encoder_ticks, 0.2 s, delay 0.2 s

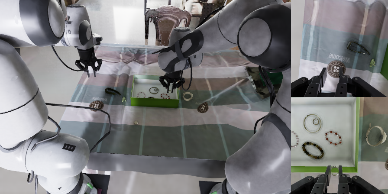R joints 17 13 6 -127 -1 142 23, 507 -84 120, 1 1 -100, 0 -100 -1, 19. L joints -4 6 9 -127 -1 132 -6, 538 345 179, 0 0 -100, 16 -99 0, 30. Camera -214 24 800, 70 2 -72, 6 -100 2
2239,2200,2121,598,2036,3658,2312,19,2000,2120,2145,605,2040,3556,1983,30

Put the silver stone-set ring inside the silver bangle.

2272,2370,2115,797,2009,3612,2354,0,2000,2120,2145,605,2040,3556,1983,30
